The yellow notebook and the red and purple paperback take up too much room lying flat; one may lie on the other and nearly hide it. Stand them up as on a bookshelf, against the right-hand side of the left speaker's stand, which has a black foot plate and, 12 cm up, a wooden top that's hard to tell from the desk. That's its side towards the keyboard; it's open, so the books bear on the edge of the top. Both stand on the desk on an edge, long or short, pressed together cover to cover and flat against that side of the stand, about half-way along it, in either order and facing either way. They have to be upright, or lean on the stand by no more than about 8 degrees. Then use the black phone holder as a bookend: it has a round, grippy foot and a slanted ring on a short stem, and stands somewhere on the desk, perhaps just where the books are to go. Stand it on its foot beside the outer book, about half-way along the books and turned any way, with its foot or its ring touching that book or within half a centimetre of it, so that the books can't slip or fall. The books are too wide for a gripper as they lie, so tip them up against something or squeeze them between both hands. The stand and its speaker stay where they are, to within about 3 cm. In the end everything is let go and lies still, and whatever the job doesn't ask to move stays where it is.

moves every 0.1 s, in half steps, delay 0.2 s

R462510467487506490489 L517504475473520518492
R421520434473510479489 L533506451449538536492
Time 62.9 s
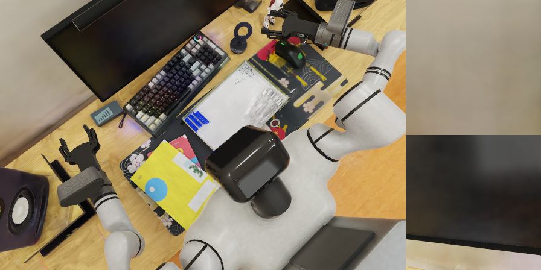C576 R553697386412525541543505590062e601685305 L419695301448525582584499554062e461667179

R403526416469512474481 L519514434439548546490
R409528422469514474487 L505526431442550546494
R410536434470512476481e466510471 L506518429444554546500
R411542447470512476487e473506501 L513510428446558545500
R406546464473512473481 L529496427452564545500
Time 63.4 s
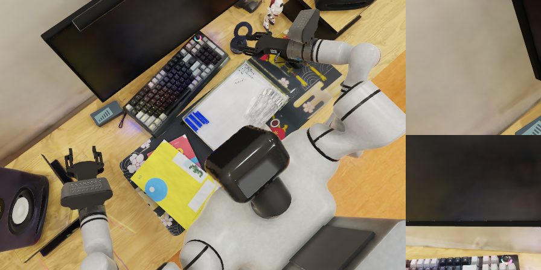C576 R532703370423551539554518582038e590689295 L425699289467546582590543512051e448638173

R386546469473510473487 L544488428457568542500
R379524437472510474484 L560500424459570538500
R385506403472510474490 L568504424463572536500
R416500383475502477487 L559516420466572534500
R442504375475496480493e435474550 L547524417467572529500
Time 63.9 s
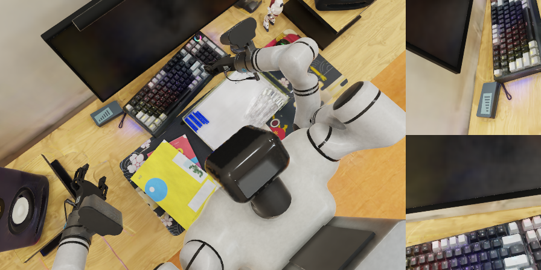C576 R506713355443577528569527567010e575689304 L436696273493567574553565446050e452608172

R440522393472490486500e450476538 L536522422477578525500
R423536413472484488500 L533520425483580520500
R416544420470488490500 L530514431490580515500
R412544413470486493500e457476519 L532512432493584516500
R416546415470486493500e459474521 L530512434496584513500
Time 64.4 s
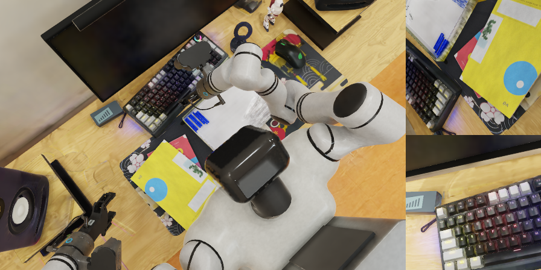C576 R487720328455589504571533562000e558684315 L447700253519583553483556419050e456608168

R417546422470486493500 L530512434497584508500
R419544423470488493500 L517506463499548504500
R420542422470488493500 L506500494500512500500
R440540442483492497500 L503500500
R458536466
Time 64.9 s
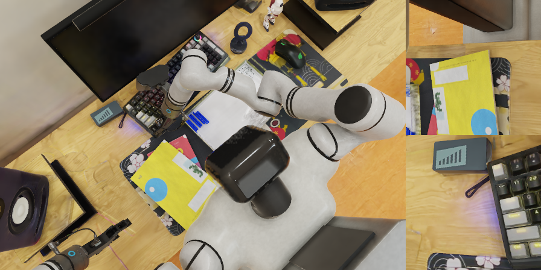C576 R467733307464590474568544559000e546677318 L453703240537587533435550442050e450615170

R482524484
R494506494
hold
hold
hold
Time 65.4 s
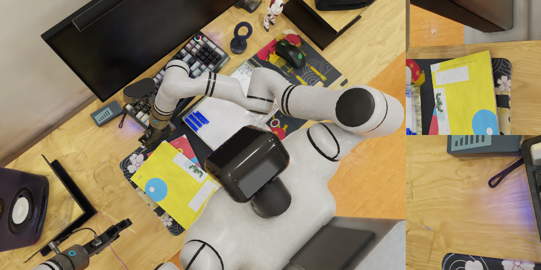C576 R460739300465588469566547558000e541673318 L453703240538586533435550443050e450616170

hold
R500506500
R500512500
R500510500
R500510500e507492521
R500512500e508492526
R501508507
R500508506
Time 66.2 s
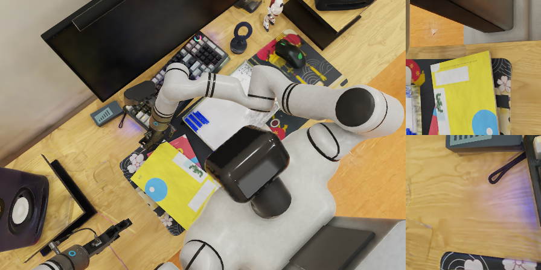C576 R460742299465588468566547558000e541673319 L453703240538586533435550443050e450616170

R501512501
R501510501e504490521
R500508500e504486527
R497504508
R497504506
